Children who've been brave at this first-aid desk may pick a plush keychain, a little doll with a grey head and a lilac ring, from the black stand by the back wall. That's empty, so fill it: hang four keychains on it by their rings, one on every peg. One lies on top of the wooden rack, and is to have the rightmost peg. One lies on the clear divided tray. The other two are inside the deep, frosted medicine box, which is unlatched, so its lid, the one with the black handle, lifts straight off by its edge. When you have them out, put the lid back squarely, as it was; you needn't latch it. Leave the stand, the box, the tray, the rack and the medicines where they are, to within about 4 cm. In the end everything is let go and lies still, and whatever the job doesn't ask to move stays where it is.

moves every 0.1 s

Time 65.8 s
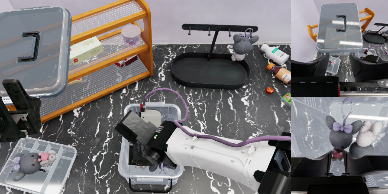C557 R485676307473590535596527506036 L434592307495531595600500505069

R502503501500501498464 L502497503
R502502501500501498468 L502497502
R502502501500501498468 L502498502
R502501501501501498468 L502498502
R502501501 L502498502
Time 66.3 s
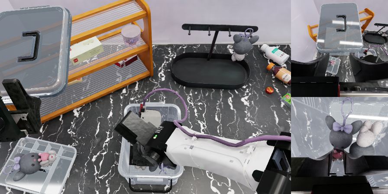C557 R485676307474590535596526505033 L434592308495531595600500505069

R502502501 L502498502
R502502501 L502497502
R502501501 L502498502
R502502501 L502498502
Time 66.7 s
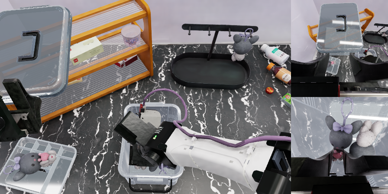C557 R485676307474590535596526506033 L434591308495530595600500505069

R502501501 L502498502
R502502501 L502498501
R502502501 L501498501
R502501501 L501498501
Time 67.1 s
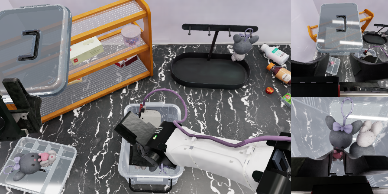C557 R485676307474590535596526506033 L434591308495530595600500505069

R502501501
R502502501
R502501501 L501499501
R502501501 L501499501
R502502501
R502501501
R502501501
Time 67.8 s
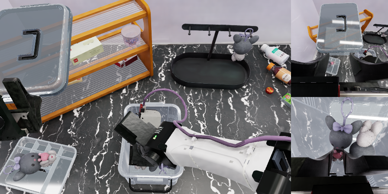C557 R485676307474590535596526505033 L435591308496529595600500504069

R502501501
R502501501
R502501501
R502501501
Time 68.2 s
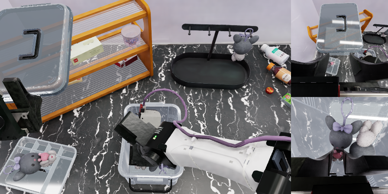C557 R485676307474590535596526505033 L435591308496529596600499504069

R502501501
R502501501
R502501501
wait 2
R504489499
R506478498
R508461497
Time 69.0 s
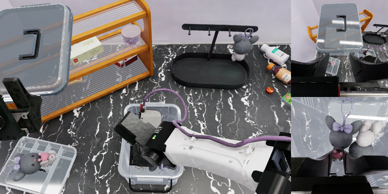C557 R486676306476591535597524505033 L435591308496529595600499504069

R510445497
R511428497
R511415497501500504490
R511410498503499505490
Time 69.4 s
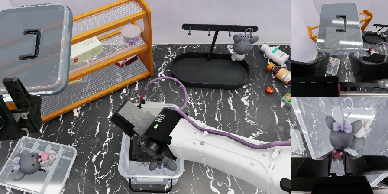C557 R487660306477591535597523505033 L435591308496529595600499504069

R514413498503499503490
R516418502506499501490
R517421508509499499490
R526436517513499498490
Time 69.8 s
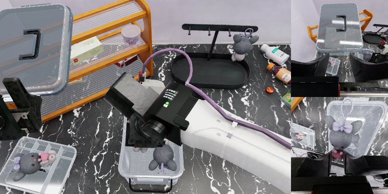C557 R487641307475589539597525505033 L435591308496529595600499504069

R534449524516499498490
R536467523514499497490
R538474526515499498490
R538479527516498499490
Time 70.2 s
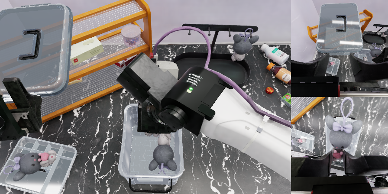C557 R497631314480584550598519508033 L435591308496529595600499504069

R540482531517498500490
R526480527515498503490
R522477530517497504490
R521477532519496504490
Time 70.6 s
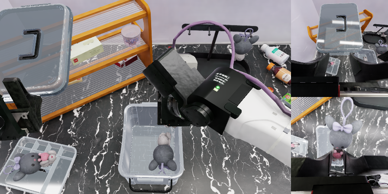C557 R508631321483580557599514509033 L435591308496529595600499504069

R528481535520496503490
R533480539521497504490
R532479541523497504490
R528479540523496504490
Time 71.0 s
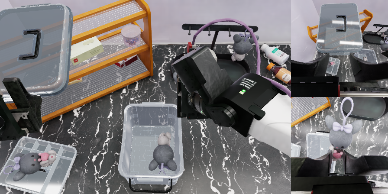C557 R520633329485574566599511510033 L435591308496529595600499504069

R526482540523495504490
R525484541524495504490
R524485540523495505490
R521485540524494505490
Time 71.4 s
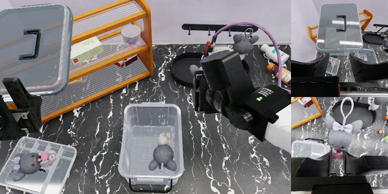C557 R533638339488566575599506510033 L435591308496529595600499504069

R519483540524493505490
R519483540525493505490
R519483540525493505490
R519483540526493504490
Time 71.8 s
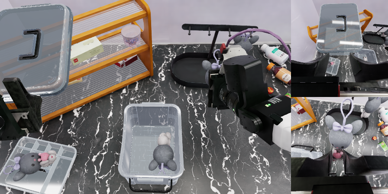C557 R542643346488558581599504511033 L435591308496529595600499504069

R519484541526492504490
R509481532522492503490
R509485533521492503490
R510488534522493502490
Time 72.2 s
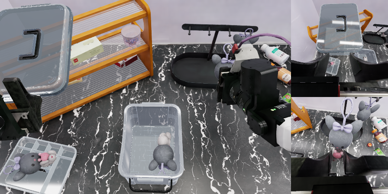C557 R550645355488547587599502512033 L435591308496529595600499504069

R514492535522493502490
R514495535520495501490
R507490532520494501490
R501482529520493501490
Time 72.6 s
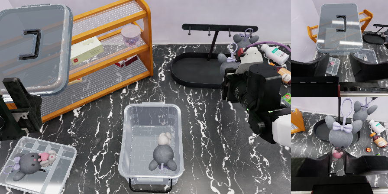C557 R557653363488539591599501513033 L435591308496529595600499504069

R499479523518493501490
R499479519516494501490
R498480517514495501490
R496483515513495501490
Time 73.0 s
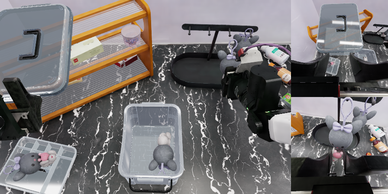C557 R557654368486533593599500515033 L435591308496529595600499504069

R497484514512495501490
R497482514512496501490
R498480515512496501490
R498480515512496501490
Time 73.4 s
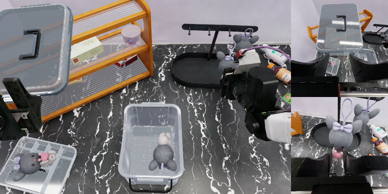C557 R557656369486532594599499515033 L435591308496529595600499504069

R498477513511496501490
R498474512511496501490
R497471511512496501490
R496470511512496501490
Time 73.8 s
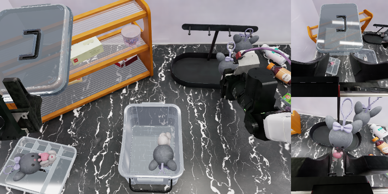C557 R558658370486532594599499515033 L435591308496529595600499504069

R496470510511496501490
R497472510511496501490
R497472509510496501490
R497472509510496501490
R496473509510496501490
R497473509510496501490
R497472509510496501490
R497473509510496501490
R497473509510496501490
R497473509510496501490
R497473509510496501490
R497472509510496501490
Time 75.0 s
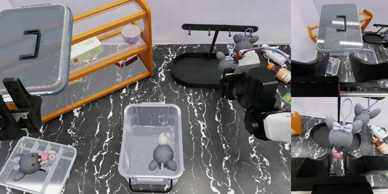C557 R558657370486531594599499516033 L435591308496529595600499504069

R497473509510497501490
R497476508509497501490
R497479506507498501490
R497482505506498501490
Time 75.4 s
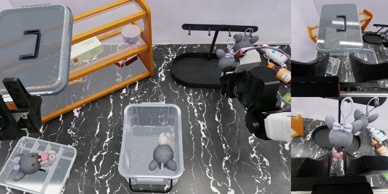C557 R557655372484528595598499517033 L435591308496529595600499504069

R498483505506499501490
R498483505506499501490
R498482505506499501490
R498483505506499501490
R499483505506499501490
R499483505506499501490
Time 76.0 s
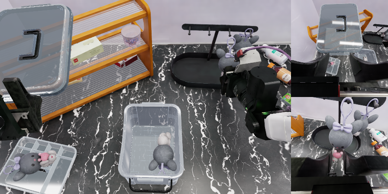C557 R557655372484527595598499517033 L435591308496529595600499504069

R498484504505499501490
R498484504505499501490
R499485504505499501490
R499485510505499501509
R500485516505499501500
R500485521505499501500
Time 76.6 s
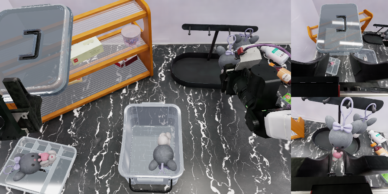C557 R557653374483525595598499517034 L435591308496529595600499504069

R501490522504499500500
R501496518502499500509
R500499515
R499502510
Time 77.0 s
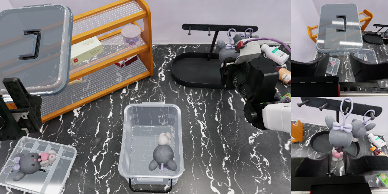C557 R558652379484524596599499517035 L435591308496529595600499504069

R499504507
R499506504
R499504505
R499499505504499500500
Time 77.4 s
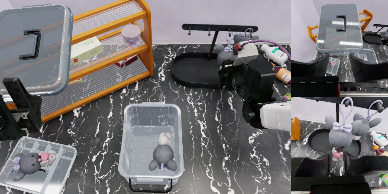C557 R558657380484526595598499517035 L435591308496529595600499504069

R499497505504499500500
R500499505504499500500
R500499504503499500500
R500499503503499500500
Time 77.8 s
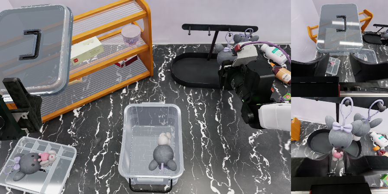C557 R558657381484525596598499517035 L435591308496529595600499504069

R500498502
R500497502
R500498502
R500497502
R500497502
R500497501
R500497501
R500497501
R500497501
R500497501
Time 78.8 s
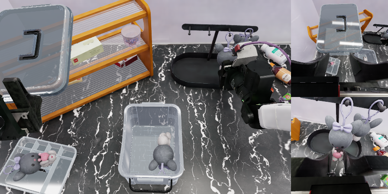C557 R558657381483524596598498517035 L435591308496529595600499504069

R500497501
R500498501
hold
hold
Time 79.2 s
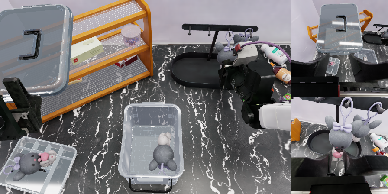C557 R558657381483523596598498518035 L435591308496529595600499504069

hold
hold
R500501504
R501502508
R501502512
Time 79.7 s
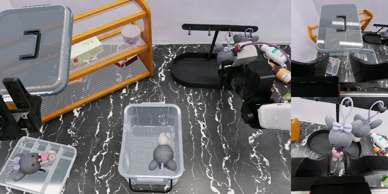C557 R558657382483523596598498518035 L435591308496529595600499504069

R501500515
R500502515
R499506514
R498507513
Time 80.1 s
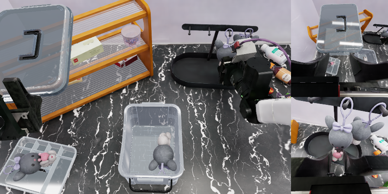C557 R559658386483522596598498518035 L435591308496529595600499504069

R498509512
R498508508
R498507504
R498505501498499500523
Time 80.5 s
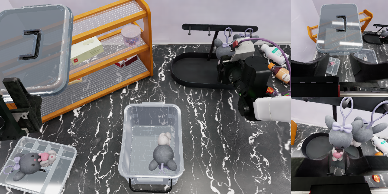C557 R559659389483521596598498518038 L435591308496529595600499504069

R498504500498499500523
R498503500498499500517
R499503501
R499502501
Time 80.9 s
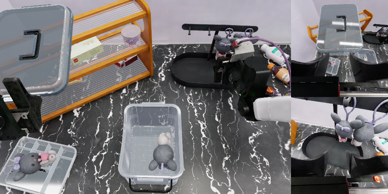C557 R558660389482521596598498518057 L435591308496529595600499504069

R499502501
hold
R501495492
R503489483
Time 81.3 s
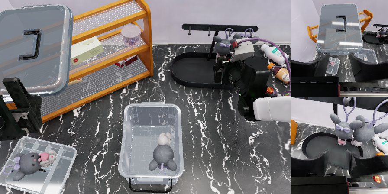C557 R558660389482522596598498519057 L435591308496529595600499504069

R501479473
R500467465
R488455461497503500500
R475453458495505499500
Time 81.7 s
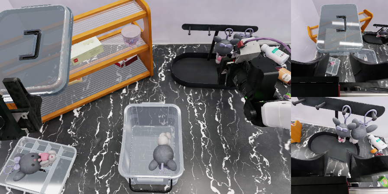C557 R558651381483522596598498518057 L435591308496529595600499504069

R468466457490507498500
R465483456486508498500
R475497459483511498500
R481499462483513498500
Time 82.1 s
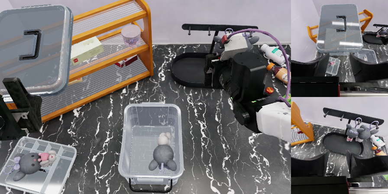C557 R544642371485529594599497516057 L435591308496529595600499504069

R482489464485514498500
R481480464487513498500
R480476463488513498500
R482477461488514498500
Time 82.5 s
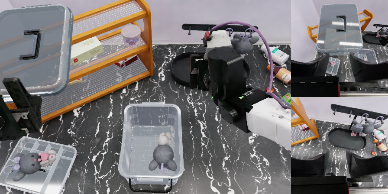C557 R534637363492539592599497510057 L435591308496529595600499504069

R484482460488514498500
R485485458487514497500
R486486457487515496500
R487487459488515496500
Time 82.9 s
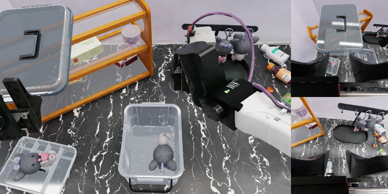C557 R523629354498546589600499503057 L435591308496529595600499504069

R486494459487515495495
R487506458485515493495
R490512459484514491500
R491515458485514491500
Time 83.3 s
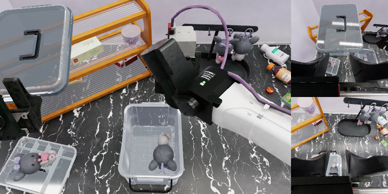C557 R511626346503555583600499496053 L435591308496529595600499504069

R491515457486514491500
R493515459487514491500
R493518459488514490500
R498521462489513490500
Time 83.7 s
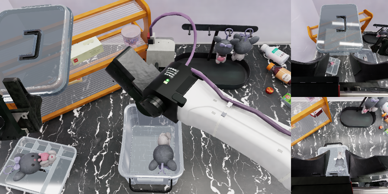C557 R501630337510565576599498489053 L435591308496529595600499504069

R502520466491512490500
R506516470493511490500
R511508478496509491500
R513507483498507492500
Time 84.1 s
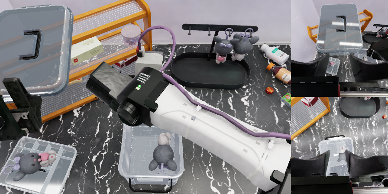C557 R497635330516570569598494483053 L435591308496529595600499504069

R514508486499506492500
R513509488499505492500
R511510488499504491500
R511511489499503491500
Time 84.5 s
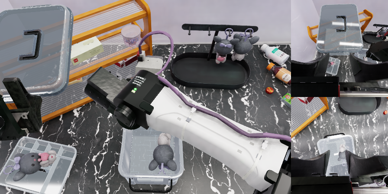C557 R496638328518571568598494480053 L435591308496529595600499504069

R510509490500503492500
R510508490500503492500
R511508490500503492500
R512508491500502491500
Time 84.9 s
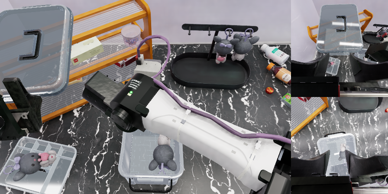C557 R495639328518572567598494479053 L435591308496529595600499504069

R513506491500502491500
R514504492500502491500
R515504492500502491500
R515504492500502491500
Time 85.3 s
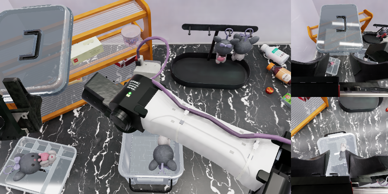C557 R495640327518572567598494479053 L435591308496529595600499504069

R515503492500501491500
R515503492500501491500
R515503492500501491500
R515503492500501491500
R515503492500501491500
R514502493500501492500
R512500495501501494500
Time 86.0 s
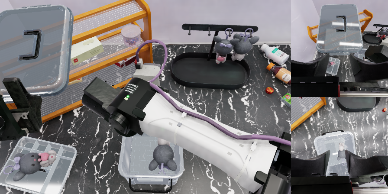C557 R497641326522571567597490479053 L435591308496529595600499504069

R509499498501501496500
R506498499501501497500
R504495500
R504495500
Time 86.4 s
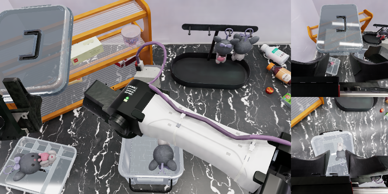C557 R498642325524571566597487479053 L435591308496529595600499504069

R503495500
R502495500
R502495501
R502495501
R502495500
R502495501
R501495500
R502495501
R501495501
R504510501500501499500
R508525500499502498500
R508527500
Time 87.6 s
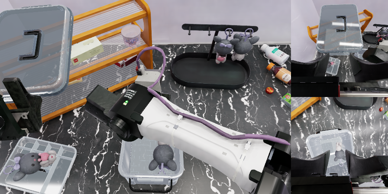C557 R500647324528571564596482479053 L435591308496529595600499504069

R507530502499502500500
R503528505500501502500
R502523505500501503500
R503524506500501503500
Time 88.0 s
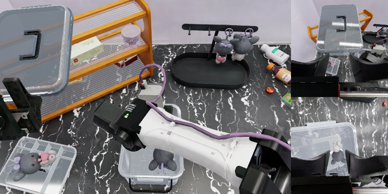C557 R503657322531572562595477479053 L435591308496529595600499504069

R502522508500502503500
R503521507500501503500
R502519506
R501519506
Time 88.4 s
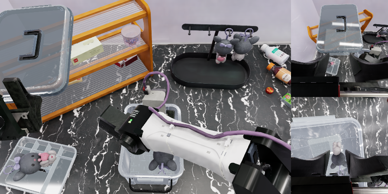C557 R505664323531572562595478478053 L435591308496529595600499504069

R500513505
R499511506
R500510506
R501510505
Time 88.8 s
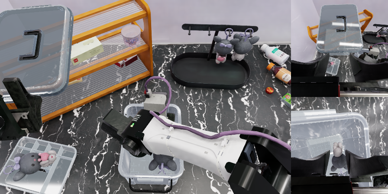C557 R505668323530572563595480478053 L435591308496529595600499504069

R502508505
R501507505
R501508504
R502511504
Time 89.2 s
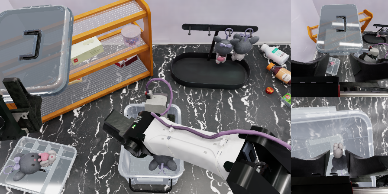C557 R505670324529572563596480478053 L435591308496529595600499504069

R503512503
R503509504
R502507504
R502505504
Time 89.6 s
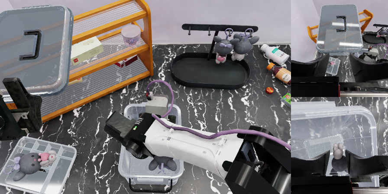C557 R505671324529572563596481478053 L435591308496529595600499504069

R502505503
R502505502
R502505502
R502504502498500499460
